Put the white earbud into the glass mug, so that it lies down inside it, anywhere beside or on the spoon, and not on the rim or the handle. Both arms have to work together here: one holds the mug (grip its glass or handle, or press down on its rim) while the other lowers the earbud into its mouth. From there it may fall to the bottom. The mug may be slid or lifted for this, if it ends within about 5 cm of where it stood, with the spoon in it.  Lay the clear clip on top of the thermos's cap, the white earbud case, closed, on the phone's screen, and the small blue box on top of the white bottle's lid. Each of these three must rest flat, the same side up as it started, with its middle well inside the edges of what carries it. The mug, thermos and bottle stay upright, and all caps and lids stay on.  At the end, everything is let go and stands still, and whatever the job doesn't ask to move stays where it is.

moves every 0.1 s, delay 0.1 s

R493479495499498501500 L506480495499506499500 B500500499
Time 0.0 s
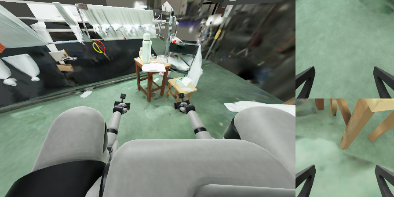C545 R583654387511564576597478504089e576602269 L443656384487565575598519500089e455603265

R487459489498496502500 L510459489498511499500
R483445488500494503500 L509450486498513499500
R484451485499493503500 L508453485498513499500
R485458482497494503500 L509457483497513499500
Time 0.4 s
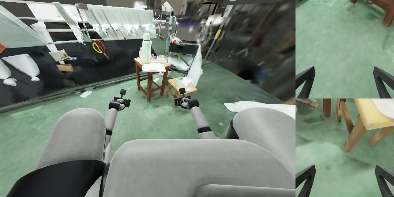C545 R578637384505565576598481510089e579602266 L449639381501565576598516485089e448602261

R486456483497495503500 L507456484497513500500
R485450486498495503500 L508453485497514499500
R485448487499494503500 L508452486497513499500
R485446489499494502500 L508449488498513500500
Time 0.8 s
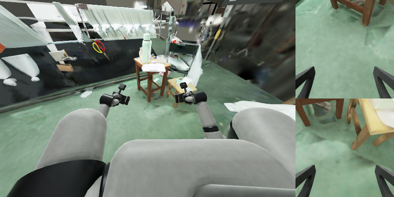C545 R571619377497569573597486518089e583601266 L454622374518568571593511465089e437596258

R485447488499494502500 L510448489499514500500
R484447488499494503500 L509449488498513499500
R485446488500495503500 L509449487498513499500
R483446489500494503500 L510449488499513499500
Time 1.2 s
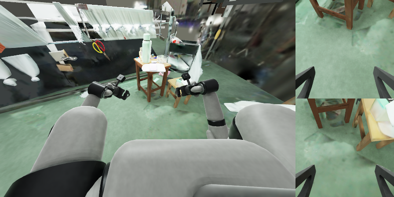C545 R564598372488570570596490526089e586596272 L459602368534569564585507447089e427587260

R487444488501492503500e523460509 L510449488499513500500e477449503
R496459493499498500500 L505467493498508500500e484452497
R495462493501496501500 L503460495500508501500
R492475492499498501500 L501471497500504500500
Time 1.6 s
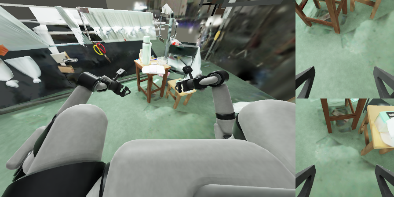C546 R560591364482569570594493532089e590594271 L464595361546570555574505433089e419582258

R495484495497501500500 L498484499
R494475493498498501500 L503475494499505500500
R493477492497499502500 L502477494499505500500e491458495
R493464492500496502500 L503462494500508500500e488450498
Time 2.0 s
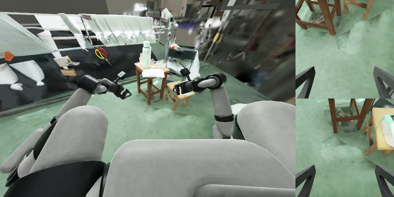C546 R552594362477570567593495537089e587596271 L462599357549569552570503429089e415582254

R495474493497500500500 L501472496499505500500
R492464492500496502500 L503464494499507500500
R494474493499498501500 L503475495499505500500
R496484495497502499500 L499484499
